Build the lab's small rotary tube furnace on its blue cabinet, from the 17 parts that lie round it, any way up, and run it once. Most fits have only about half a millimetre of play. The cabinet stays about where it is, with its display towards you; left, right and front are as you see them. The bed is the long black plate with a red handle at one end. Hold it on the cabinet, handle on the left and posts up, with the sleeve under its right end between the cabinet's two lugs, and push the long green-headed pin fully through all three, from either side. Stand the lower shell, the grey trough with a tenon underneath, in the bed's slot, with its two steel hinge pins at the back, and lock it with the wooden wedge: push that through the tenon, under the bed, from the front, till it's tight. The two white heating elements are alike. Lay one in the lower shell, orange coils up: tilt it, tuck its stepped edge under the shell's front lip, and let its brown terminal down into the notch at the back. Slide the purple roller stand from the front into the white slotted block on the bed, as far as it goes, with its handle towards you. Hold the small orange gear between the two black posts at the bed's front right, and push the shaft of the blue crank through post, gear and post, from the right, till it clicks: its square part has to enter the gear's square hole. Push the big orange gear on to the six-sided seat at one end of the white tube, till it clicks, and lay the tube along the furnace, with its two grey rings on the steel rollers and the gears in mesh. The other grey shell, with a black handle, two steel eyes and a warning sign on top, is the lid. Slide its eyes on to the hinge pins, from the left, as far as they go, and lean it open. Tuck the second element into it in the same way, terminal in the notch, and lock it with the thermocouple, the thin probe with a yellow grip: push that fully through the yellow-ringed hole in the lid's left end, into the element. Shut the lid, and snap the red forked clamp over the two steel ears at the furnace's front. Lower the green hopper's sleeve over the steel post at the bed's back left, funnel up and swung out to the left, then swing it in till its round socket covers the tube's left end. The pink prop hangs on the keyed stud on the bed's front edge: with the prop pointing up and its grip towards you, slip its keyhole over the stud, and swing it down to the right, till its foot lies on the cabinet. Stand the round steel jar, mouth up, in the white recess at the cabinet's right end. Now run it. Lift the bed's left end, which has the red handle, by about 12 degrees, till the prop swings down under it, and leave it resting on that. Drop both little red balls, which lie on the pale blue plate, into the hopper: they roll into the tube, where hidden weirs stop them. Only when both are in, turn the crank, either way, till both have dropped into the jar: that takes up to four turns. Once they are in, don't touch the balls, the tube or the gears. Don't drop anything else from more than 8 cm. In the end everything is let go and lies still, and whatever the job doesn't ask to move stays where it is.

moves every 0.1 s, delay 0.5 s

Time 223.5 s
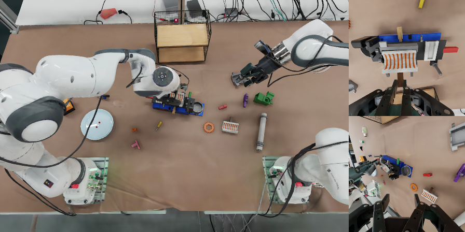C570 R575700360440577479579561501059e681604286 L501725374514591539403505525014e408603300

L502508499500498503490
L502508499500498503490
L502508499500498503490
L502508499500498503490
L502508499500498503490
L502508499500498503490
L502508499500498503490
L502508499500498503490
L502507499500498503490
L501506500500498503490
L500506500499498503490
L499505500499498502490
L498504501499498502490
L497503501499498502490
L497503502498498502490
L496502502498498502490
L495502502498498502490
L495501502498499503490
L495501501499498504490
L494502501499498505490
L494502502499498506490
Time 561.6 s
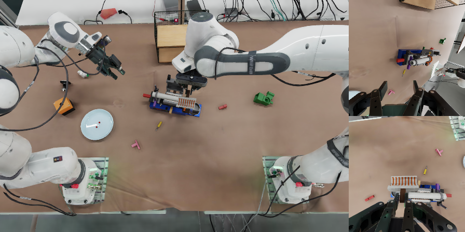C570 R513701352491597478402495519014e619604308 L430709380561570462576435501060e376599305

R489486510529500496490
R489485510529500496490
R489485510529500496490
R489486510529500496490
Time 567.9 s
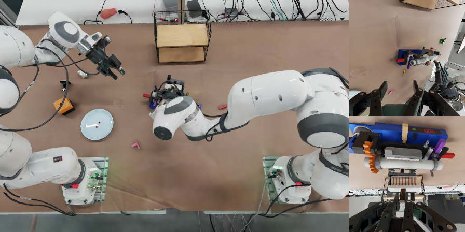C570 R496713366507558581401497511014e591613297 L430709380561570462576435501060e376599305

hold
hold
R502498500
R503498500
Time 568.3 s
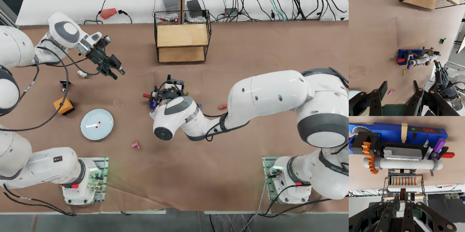C570 R496713366507558581401496511014e591613297 L430709380561570462576435501060e376599305

R504498500
R505498499
R506498499
R508498499
R508498499
R509498499
R509498499
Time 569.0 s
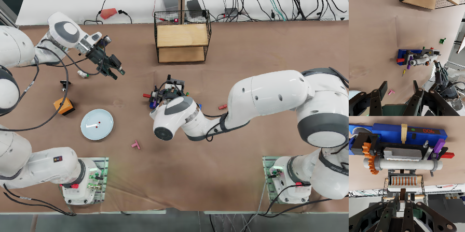C570 R496714366507558581401496511014e592613297 L430709380561570462576435501060e376599305

R509498499
R508497499
R507497500
R505497499
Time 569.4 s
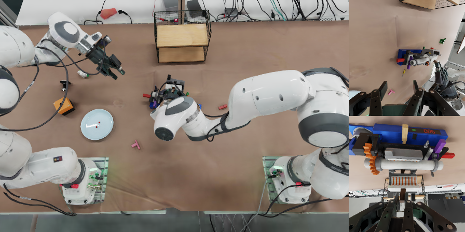C570 R496714366507558581401496511014e592613297 L430709380561570462576435501060e376599305

R505497499
R505497499
R505497500
R505497500
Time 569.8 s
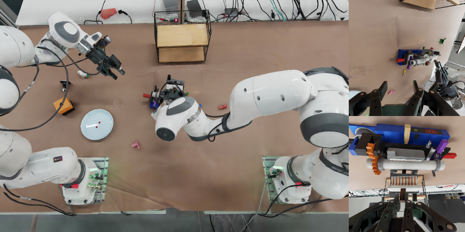C570 R497714366507558581401496511014e593612297 L430709380561570462576435501060e376599305

R504498500
R504498501
R503499501
R503499501
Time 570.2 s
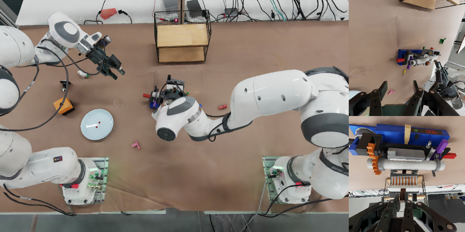C570 R498714365506559581401496511014e593612297 L430709380561570462576435501060e376599305

R502499502
R502499502
R502499501
R502499501
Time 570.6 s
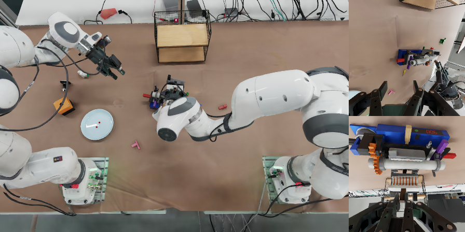C570 R498713365506559581401496511014e594611297 L430709380561570462576435501060e376599305

R502499501
R502499501
R502499501
R502500501
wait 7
R500500500500502499490
R499500501500504499490
R498500501499505499490
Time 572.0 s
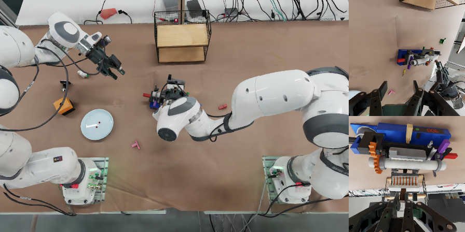C570 R499713365507558581401496511014e594611297 L430709380561570462576435501060e376599305

R497501501499506499490
R496503502499507499490
R494505502499507499490
R494506503499507498490
R492507503499506499490
R490507504499506499490
R490507504499505499490
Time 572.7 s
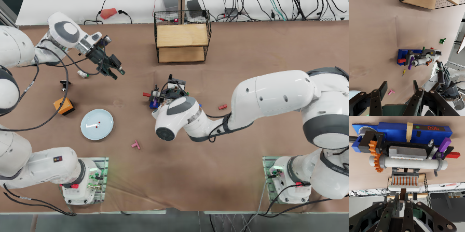C570 R500712365510558581401496515014e593611296 L430709380561570462576435501060e376599305

R490507504499505499490
R490508504498504499490
R491508505498503499490
R491508505
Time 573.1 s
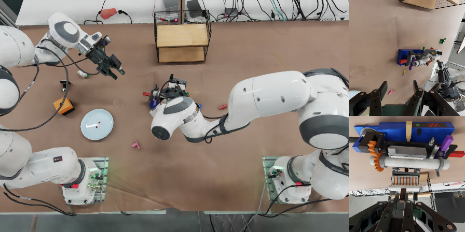C570 R500711366515558580402497521014e591613296 L430709380561570462576435501060e376599305

R492509505
R493510504
R493511504
R493512503
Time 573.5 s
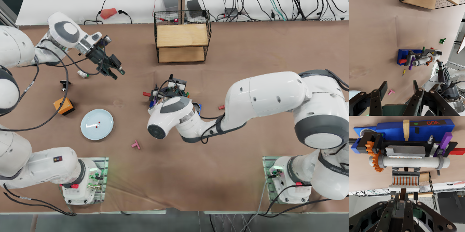C570 R500711366518558580403497525014e590614297 L430709380561570462576435501060e376599305

R493512503
R493511503
R493511503
R493511503
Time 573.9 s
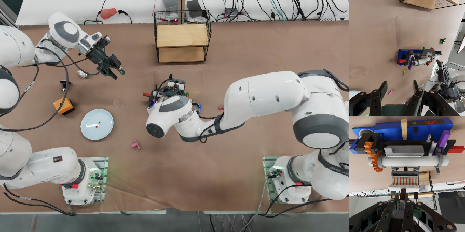C570 R499711367519558579403496525014e589615297 L430709380561570462576435501060e376599305

R494511503
R496510502
R498508501
R500506501
R500505501
R500505501
R500505501
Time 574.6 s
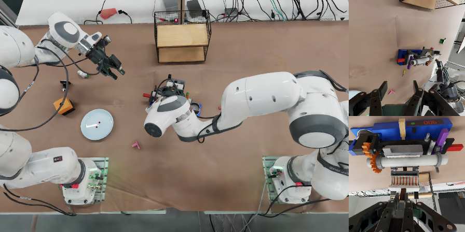C570 R498712367519558579403497526014e588617298 L430709380561570462576435501060e376599305

R500505501
R500505501
R500505501
R500505501
R500505501
R500505501
R500504500499499499490
R500503500
R500502499499500498490
R500501499499500497490
R500501498499501497490
R501501498
R502501498
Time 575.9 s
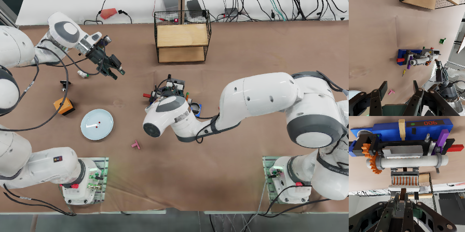C570 R497713367520558579403498526014e587618298 L430709380561570462576435501060e376599305

R502499497
R503497496
R502496495499501500490
R502496495
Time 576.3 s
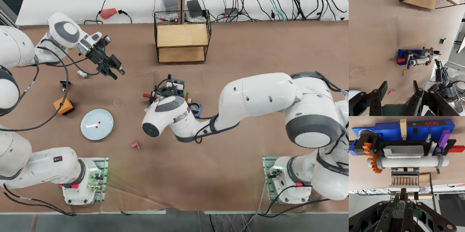C570 R497713368521558579403501526014e586618298 L430709380561570462576435501060e376599305

R502496496499502500490
R502497496
R502497497
R502498498
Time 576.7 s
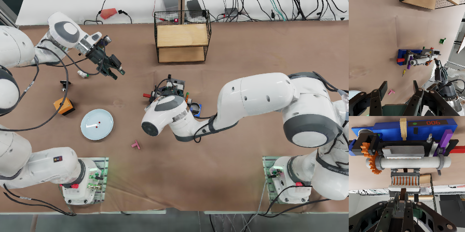C570 R497714368522558578404501527014e586619299 L430709380561570462576435501060e376599305

R501498498
R501499499
hold
R501500499
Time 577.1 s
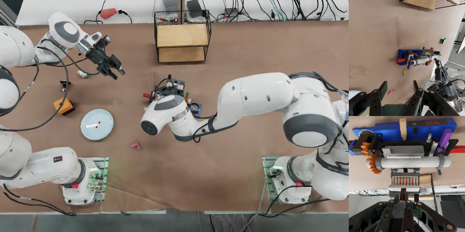C570 R497714368523559578404501528014e586620299 L430709380561570462576435501060e376599305

R500501498
R500501498
R500501498
R501501498
R501501498
R501501498
R501500498
R501500498
hold
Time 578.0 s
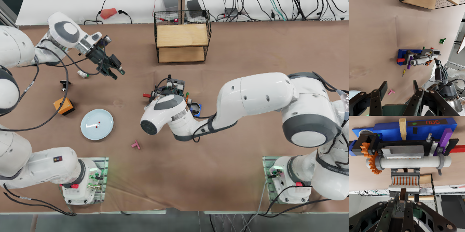C570 R497714368524559577404502528014e585620299 L430709380561570462576435501060e376599305

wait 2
R501501499
R500502498
R500502498
R500502498
R500503498500501500490
R500503498
R500503498
R500503498
R500503499498501501490
R500503499497501501490
R500502500495501502490
R501502502494500502490
R501502503492500502490
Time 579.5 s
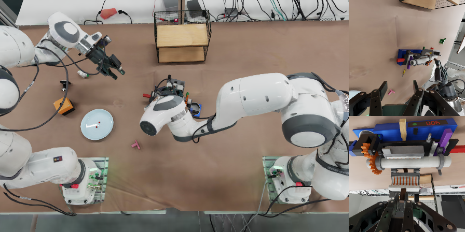C570 R497714368524558577404502528014e585620299 L430709380561570462576435501060e376599305

R501502504490499503490
R501500505489499503490
R502500505488499503490
R502499504488499504490
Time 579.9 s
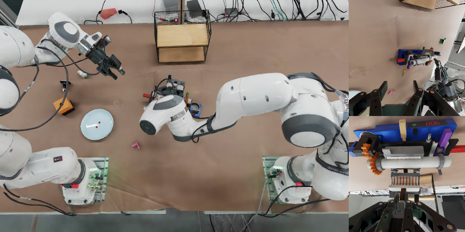C570 R497714368525560576404502529014e585620299 L430709380561570462576435501060e376599305

R502500504489498504490
R502500504489498504490
R502500504489498504490
R502500504489498504490
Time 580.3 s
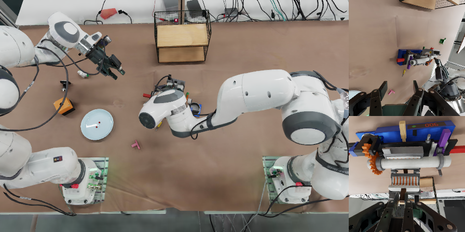C570 R498715370525565572405503530014e586620301 L430709380561570462576435501060e376599305

R502501504489498504490
R502501504489498505490
R502502504489498505490
R502502505489498505490
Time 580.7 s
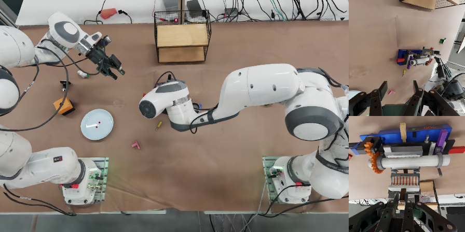C570 R498714371524572565405504531014e589619303 L430709380561570462576435501060e376599305

R502502505490498504490
R503502506490498504490
R503503507490498504490
R503503508490498504490
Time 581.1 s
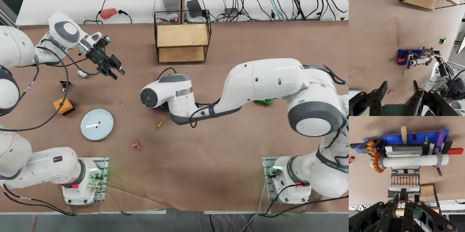C570 R498714373522579557405504530014e591619305 L430709380561570462576435501060e376599305

R503503510490498504490
R504504511490498504490
R504504512491498504490
R504504513491499503490
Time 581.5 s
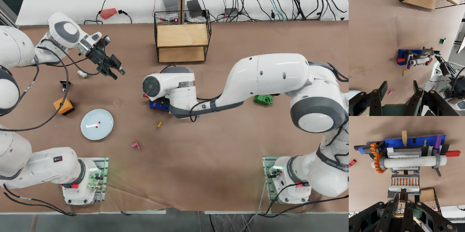C570 R498714373519585549405504530014e593618307 L430709380561570462576435501060e376599305

R504505513491499503490
R504505512492499503490
R504505512493499502490
R503505510496499502490
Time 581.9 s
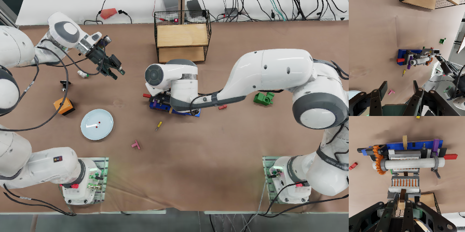C570 R499714374516590541404504529014e595618309 L430709380561570462576435501060e376599305

R503505509
R503504508
R503504508
R503504509
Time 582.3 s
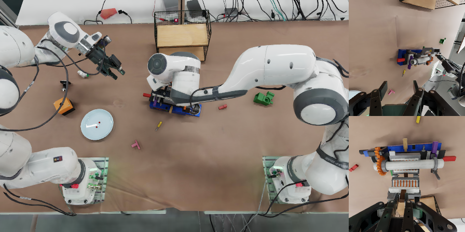C570 R499714375514593534404504528014e597619311 L430709380561570462576435501060e376599305

R503504509
R503504510
R503504510
R504504510
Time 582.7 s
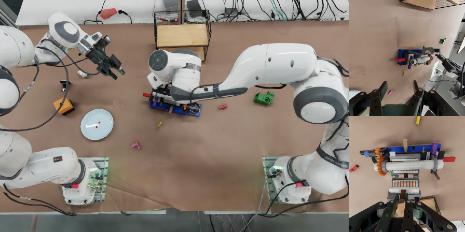C570 R499715375513594531404504528014e597619312 L430709380561570462576435501060e376599305

R504504510
R504504510
R504504510
R504504510
R503504509501499500490
R502503507502499500490
R502503505503499500490
R501503504504499500490
R501502503506499500490
R501502503507499500490
R501501503508499499490
R500501503509498499490
R500501503509498500490
R500500502509498500490
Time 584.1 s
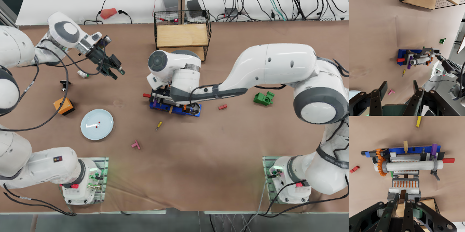C570 R499714374513594531404504528014e597619312 L430709380561570462576435501060e376599305

R500500500509498500490
R499499499510498500490
R499499498510498500490
R498498498510498500490
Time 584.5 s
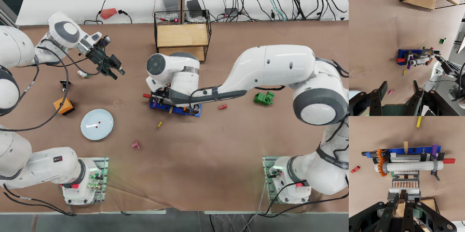C570 R498714373515593533404505528014e596619311 L430709380561570462576435501060e376599305

R498498498509498500490
R498498498508497501490
R499498499507497501490
R499498500506497502490
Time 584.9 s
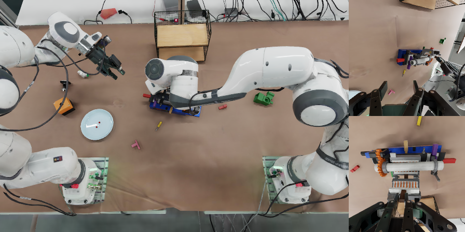C570 R498715372516592537404505528014e595619310 L430709380561570462576435501060e376599305

R499498500505498502490
R499498500505498502490
R499498500505498502490
R499498500504498502490
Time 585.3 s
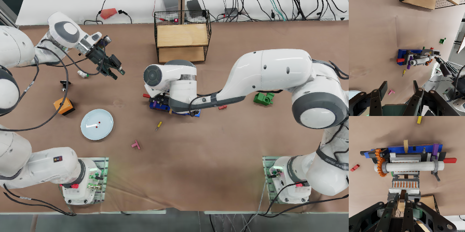C570 R498715371517590540404506528014e594619309 L430709380561570462576435501060e376599305

R499497501503498502490
R499497502
R499497502
R499497503
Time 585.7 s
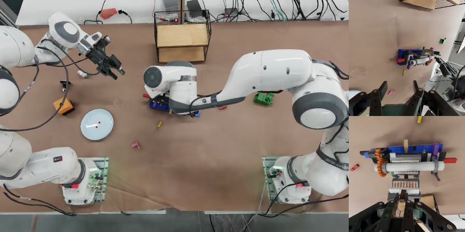C570 R498715371517589542404505528014e595618309 L430709380561570462576435501060e376599305

R499497503
R499497503
R499497503
R499497503
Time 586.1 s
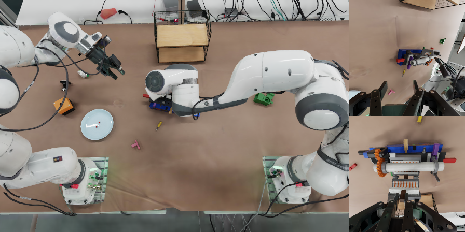C570 R498715370515588544404503526014e595617308 L430709380561570462576435501060e376599305

R499497503
R499497503
R500496502499501500490
R500496502498501501490
R500496501
R500496500496501501490
R500497498496501501490
R500497498496500500490
R499497498496500500490
R499498497496500500490
R499498497496500500490
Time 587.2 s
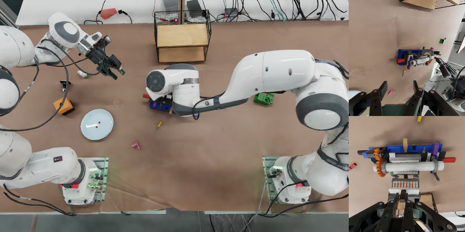C570 R498715371514588544403503526014e596617308 L430709380561570462576435501060e376599305

R499498497497500500490
R499498498
R499499498
R499499497
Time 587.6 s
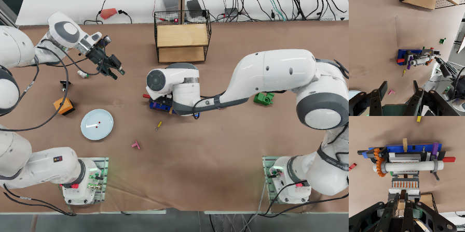C570 R498714371514589544404502526014e596617308 L430709380561570462576435501060e376599305

R499499497
R499500497
R499500498
hold
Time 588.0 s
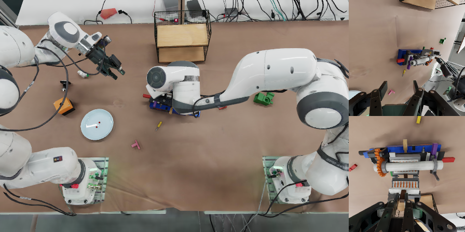C570 R498714371514590542404502527014e596617309 L430709380561570462576435501060e376599305

hold
hold
R500501500
R500502500
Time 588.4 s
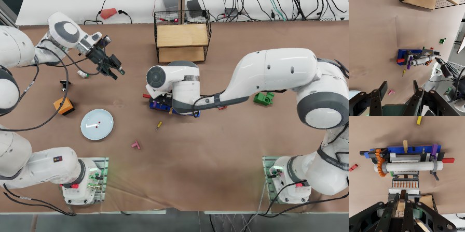C570 R498714370514590541404503526014e596617309 L430709380561570462576435501060e376599305

R500503500
R500503500
R500503500499500500490
R500504500
R500504501497500500490
R500504502496500501490
R500503504494500501490
R501504505494500501490
R501504505494500501490
R501505505494500501490
R501505505494500501490
R501505506493500502490
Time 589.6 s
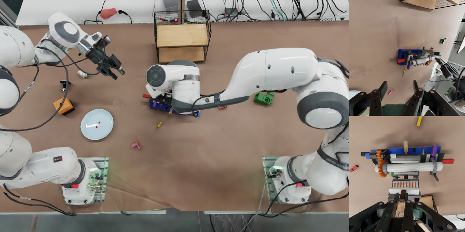C570 R498714370514591540404503527014e597617309 L430709380561570462576435501060e376599305

R501505506493500502490
R501505506494500502490
R501506507494500501490
R501506507494500501490
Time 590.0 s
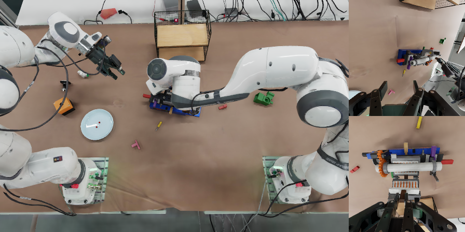C570 R498713371513593535404503526014e597617310 L430709380561570462576435501060e376599305

R501506507494500501490
R501506507494500501490
R501506507494500501490
R501506507494500501490
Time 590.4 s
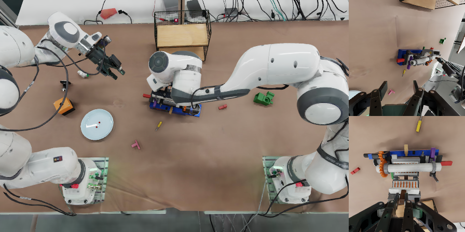C570 R498713371511595530404503526014e598618311 L430709380561570462576435501060e376599305

R501506506495500501490
R501506505496500501490
R501505504
R501505504
